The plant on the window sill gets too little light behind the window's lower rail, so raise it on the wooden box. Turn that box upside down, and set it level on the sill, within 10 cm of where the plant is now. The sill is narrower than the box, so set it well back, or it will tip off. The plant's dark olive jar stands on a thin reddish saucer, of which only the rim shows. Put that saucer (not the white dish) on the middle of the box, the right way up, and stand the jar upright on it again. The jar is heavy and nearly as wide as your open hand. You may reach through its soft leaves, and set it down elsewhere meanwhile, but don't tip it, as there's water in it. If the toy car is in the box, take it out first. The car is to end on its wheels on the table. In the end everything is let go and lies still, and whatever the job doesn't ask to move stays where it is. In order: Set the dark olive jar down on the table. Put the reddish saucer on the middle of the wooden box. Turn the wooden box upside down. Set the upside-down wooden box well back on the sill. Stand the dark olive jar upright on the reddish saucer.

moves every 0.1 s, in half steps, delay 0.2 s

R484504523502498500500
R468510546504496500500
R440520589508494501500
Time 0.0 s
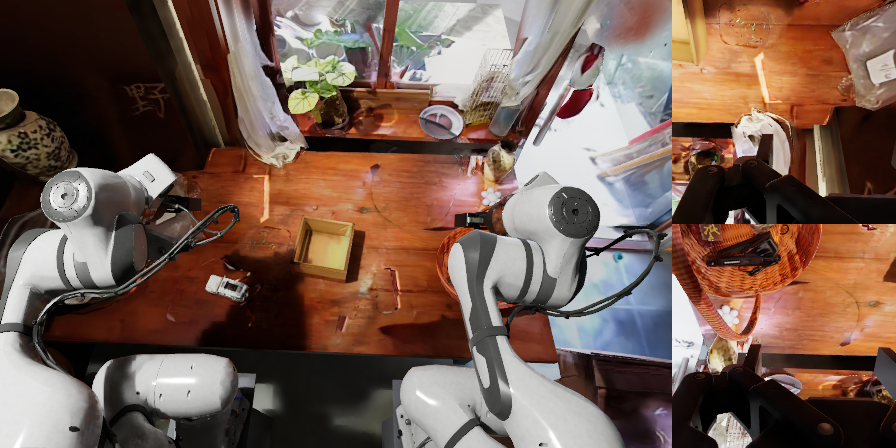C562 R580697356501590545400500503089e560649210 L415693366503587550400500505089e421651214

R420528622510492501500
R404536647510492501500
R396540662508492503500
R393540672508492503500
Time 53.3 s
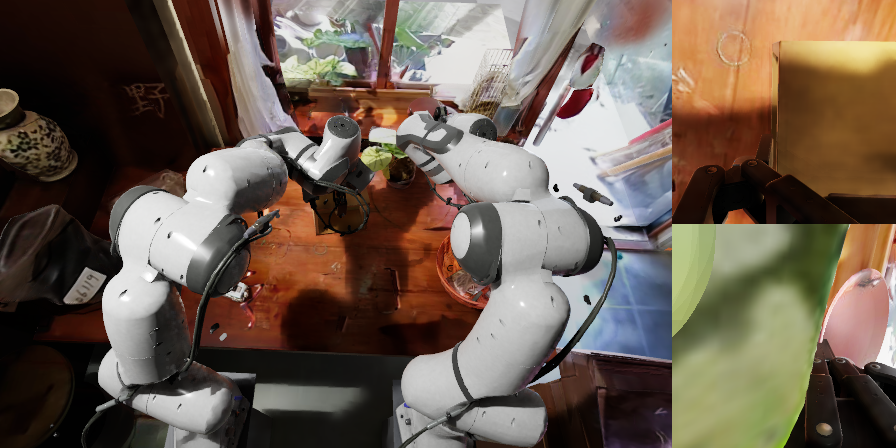C562 R574737459492572569492431572003e572640319 L502758409497600508485492599089e443637317

L514508501488504495500
L512506499490504495500
L510504499490502495460
L506504500492502495460
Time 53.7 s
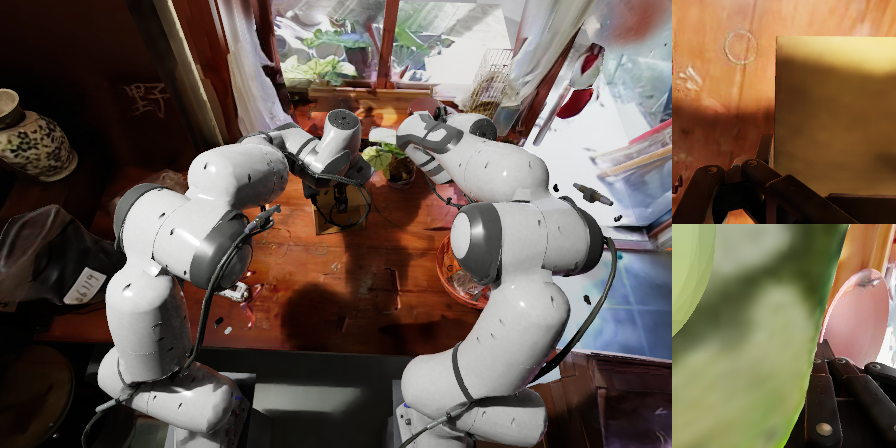C562 R574737459492572569492431572003e572640319 L502758409497600503485497599089e443639320

L504504502496502496460
L502504500498500498460
L502504498498500498460
L502504498500500500460
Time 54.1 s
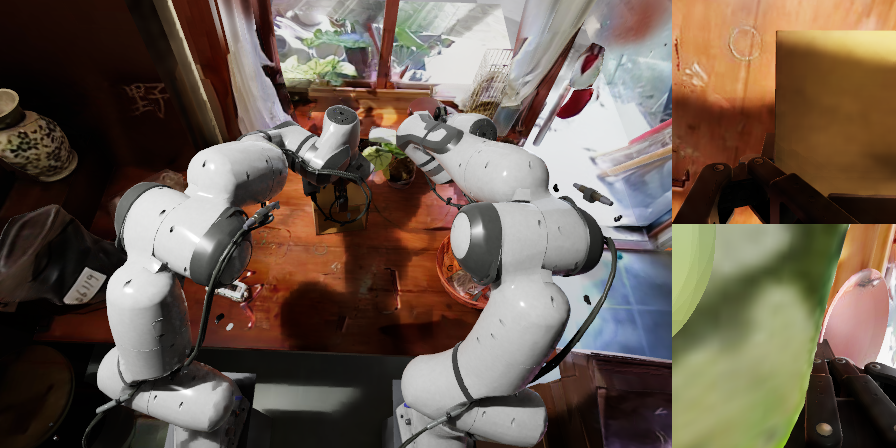C562 R574737459492572569492431572003e572640319 L503758409499600500486500599084e443640321

L502504498
L502504498
L502504498
L502504498
L502504498
L502504498
L502504498
L502504498
L502504498
L502504498
L502504498
L502504498
L502478498
L502450498
L501426508510500501490
L498402520522500504490
L493408534538498505490
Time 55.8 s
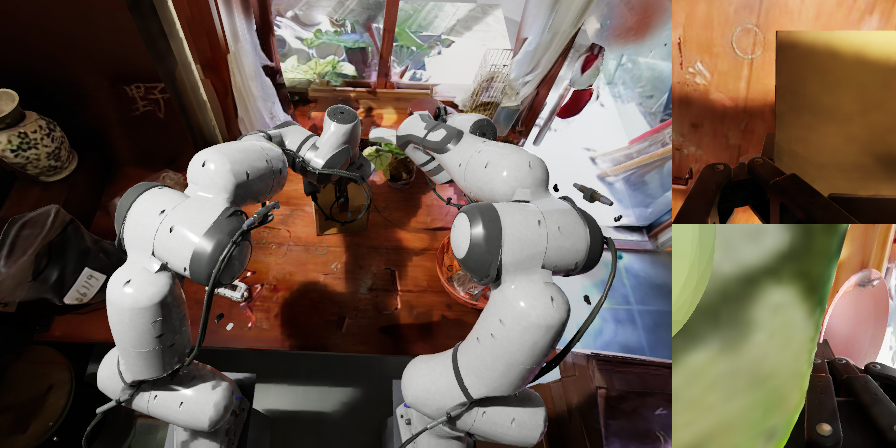C562 R574737459492572569492431572003e572640319 L504758409500600499487501599084e443639321

L489422539551498510490
L487440539559496511490
L485454535559496509490
L483458533560496507490
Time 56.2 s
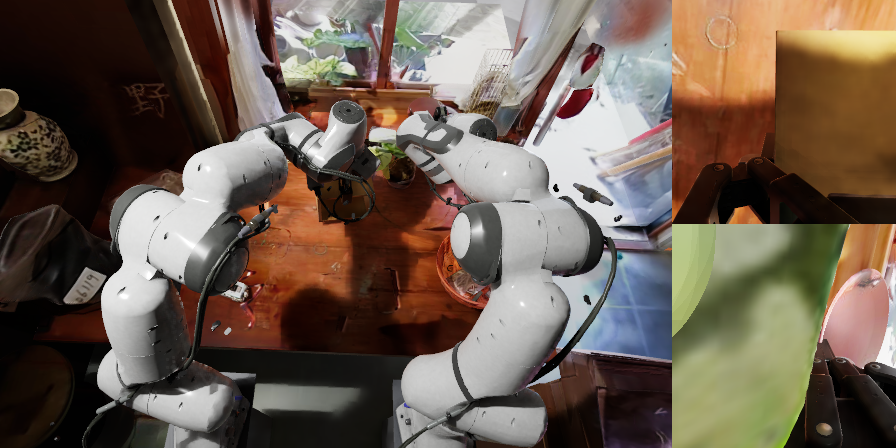C562 R574737459492572569492431572003e572640319 L506750415498599514488485598084e443637318

L483456533562496507490
L483452533562496505490
L487448531560498505490
L491446531560498503490
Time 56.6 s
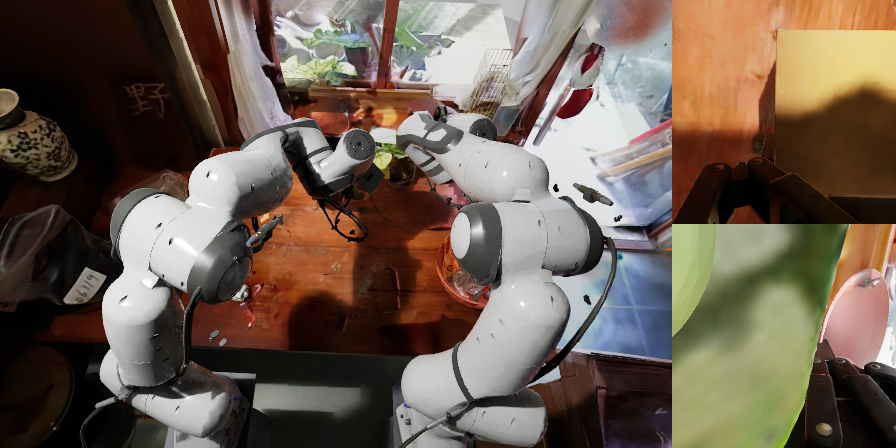C562 R574737459492572569492431572003e572640319 L506749421492591541489458590084e445636315

L493444534558498503490
L497446534558500501490
L499450536558500501490
L499456538558498503490
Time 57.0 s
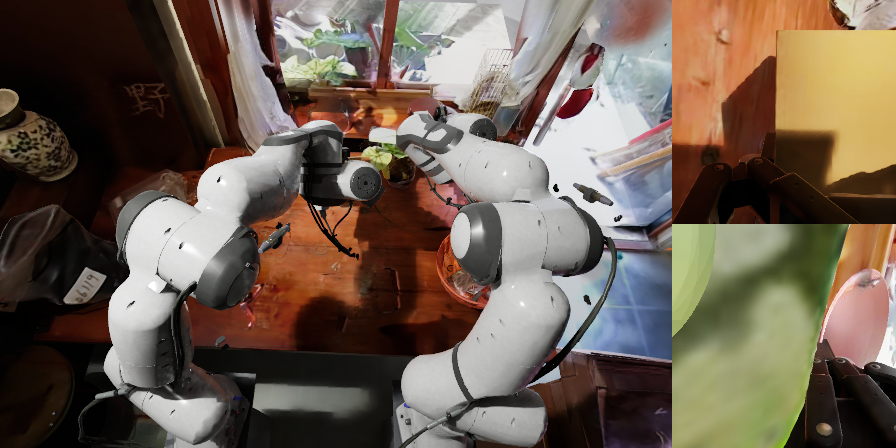C562 R574737459492572569492431572003e572640319 L505747427487574566492433574084e448636313

L499456540558498503490
L502456544560498503490
L506452547560500503490
L508452549560500503490
